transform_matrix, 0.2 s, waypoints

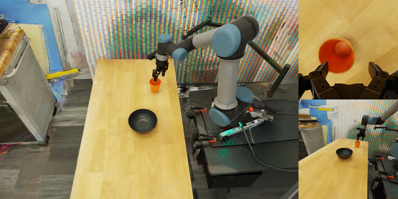R 425 -287 108, 7 9 -99, -67 -74 -12, 74. Camera 542 789 1140, -3 -65 -76, -100 4 0
matrix: 0.742 -0.666 0.075 0.425 -0.670 -0.737 0.090 -0.287 -0.005 -0.117 -0.993 0.108; gripper: 0.074

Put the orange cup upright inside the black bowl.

matrix: 0.742 -0.666 0.077 0.427 -0.670 -0.737 0.085 -0.297 0.000 -0.115 -0.993 0.098; gripper: 0.070
